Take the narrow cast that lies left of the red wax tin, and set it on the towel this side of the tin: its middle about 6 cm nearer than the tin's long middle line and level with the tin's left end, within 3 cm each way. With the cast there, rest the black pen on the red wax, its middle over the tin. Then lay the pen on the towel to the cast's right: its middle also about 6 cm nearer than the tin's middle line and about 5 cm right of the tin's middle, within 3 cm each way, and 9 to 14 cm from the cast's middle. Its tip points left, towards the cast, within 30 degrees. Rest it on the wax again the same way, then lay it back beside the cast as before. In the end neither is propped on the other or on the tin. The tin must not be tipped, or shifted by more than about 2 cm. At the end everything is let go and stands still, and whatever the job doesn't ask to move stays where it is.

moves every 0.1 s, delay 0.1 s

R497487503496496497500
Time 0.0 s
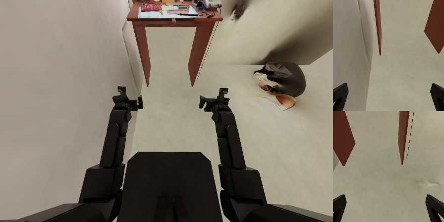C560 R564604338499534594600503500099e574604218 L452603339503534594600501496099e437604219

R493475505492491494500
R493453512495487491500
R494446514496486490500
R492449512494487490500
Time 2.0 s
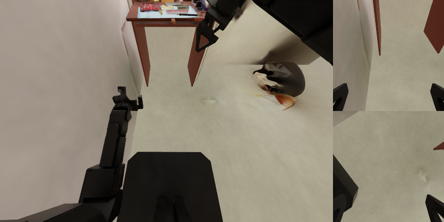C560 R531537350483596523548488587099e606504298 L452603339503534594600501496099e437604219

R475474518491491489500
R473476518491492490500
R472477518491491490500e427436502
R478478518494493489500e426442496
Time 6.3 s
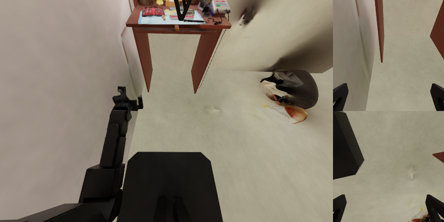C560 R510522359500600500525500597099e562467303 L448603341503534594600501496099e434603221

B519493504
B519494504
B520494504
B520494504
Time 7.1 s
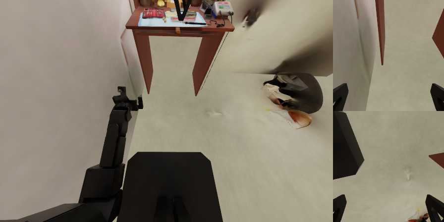C560 R515526359500600500525500597099e567470303 L452606341503534594600501496099e438607221

B519493504
B519494504
B519494505
B520494504
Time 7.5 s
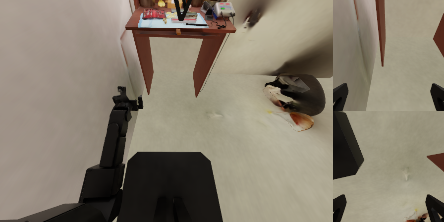C560 R514527357500600500525500597099e566471301 L451607339503534594600501496099e437608219

B520493504
B520493504
B520493504
B519493504
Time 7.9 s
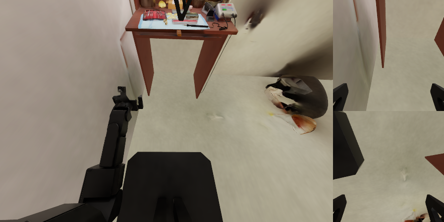C560 R514529357500600500525500597099e566473300 L451609338503534594600501496099e437610218

B519494504
B519494504
B519494504
B519493504
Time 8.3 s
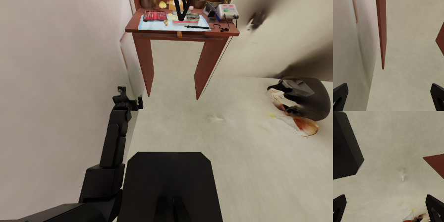C560 R517527358500600500524500597099e569471302 L454607339502534594600501497099e441608219

B519493504
B520493504
B520493504
B520494504
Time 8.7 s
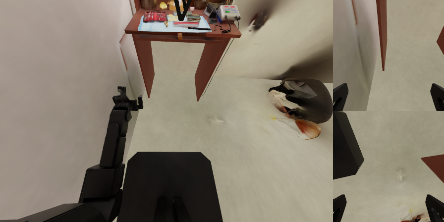C561 R515531358500600500524500597099e567475302 L452611339503534594600501497099e439612219

B520494504
B519494505
B519493505
B519493504
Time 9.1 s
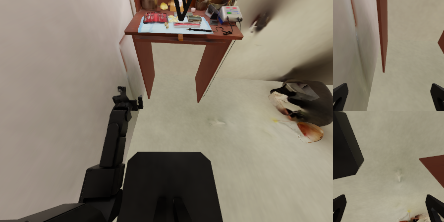C560 R514528357500600500524500597099e567472301 L451608338502534594600501497099e439609218

B519493504
B519493504
B520494504
B520494504
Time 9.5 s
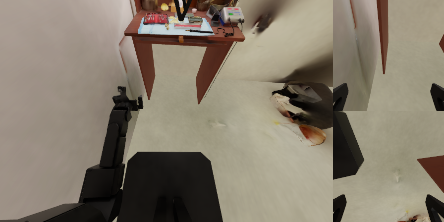C561 R510528356500600500525500597099e562472300 L448608338503534594600501496099e433609218

B520494504
B519493504
B519493504
B519493504
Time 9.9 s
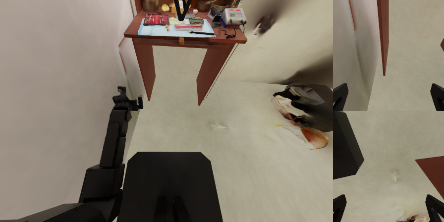C560 R514530360500600500524500597099e566474304 L452611341503534594600501497099e438611221

B519493504
B520494504
B520494504
B520494504
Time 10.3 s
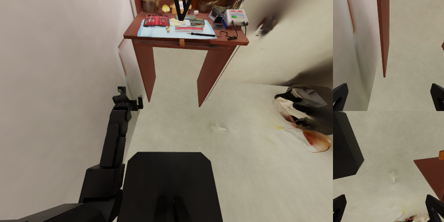C560 R514526359500600500524500597099e567470303 L452606340502534594600501497099e439607220

B519493504
B519493504
B519493504
B519493504
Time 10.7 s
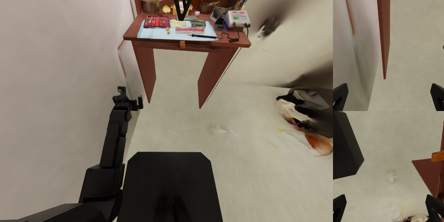C560 R514525358500600500524500597099e567469302 L452606339502534594600501497099e438606219

B519493504
B519494504
B520494504
B520494504
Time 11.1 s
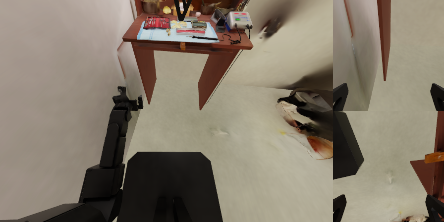C561 R513528356500600500525500597099e565472300 L451609338503534594600501496099e436609218

B520493504
B519493504
B519493504
B519493504
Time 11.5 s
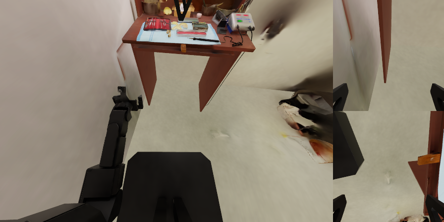C560 R513523360500600500524500597099e566467305 L451604342503534594600501497099e437604222

B519493504
B519494504
B520494504
B520494505
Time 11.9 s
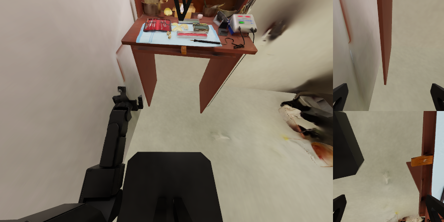C560 R515526358500600500524500597099e567470302 L452606339503534594600501497099e439607219

B520493505
B519493504
B519493504
B519493504
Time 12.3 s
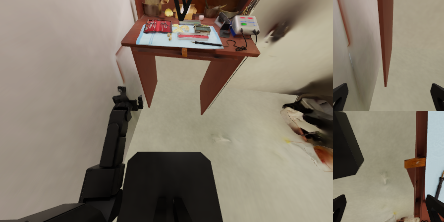C560 R514526359500600500525500597099e566470302 L451607341504534594600501496099e436607221

B519493504
B519493504
B519494504
B519494504
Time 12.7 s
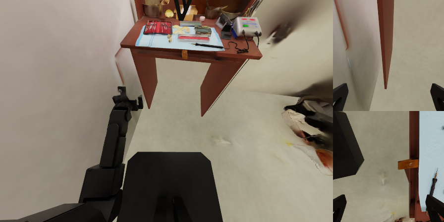C560 R515528358500600500525500597099e566472302 L452608341504534594600501496099e437609221

B519494504
B519493504
B520493504
B520493504
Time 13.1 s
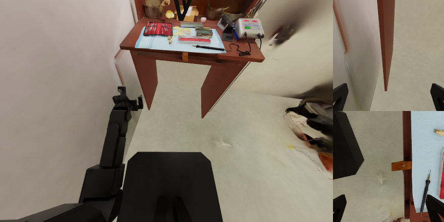C560 R512527360500600500523500597099e565471304 L450607341502534594600501498099e437608220

B520493504
B519493504
B519493504
B519494504
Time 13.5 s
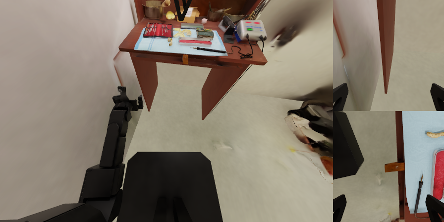C559 R515525358500600500524500597099e567469302 L452606340503534594600501497099e439606220

B519494504
B519494504
B519493504
B519493504
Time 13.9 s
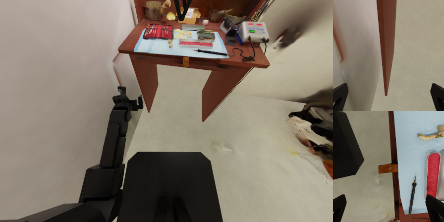C560 R513529361500600500524500597099e566473306 L450609342502534594600501497099e438610222

B519493504
B520493504
B520493504
B520493504
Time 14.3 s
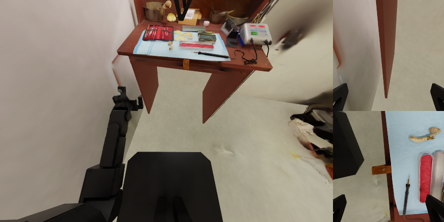C560 R517522359500600500525500597099e568466303 L454603341503534594600501496099e439603221

B519494504
B519494504
B519494504
B519493504
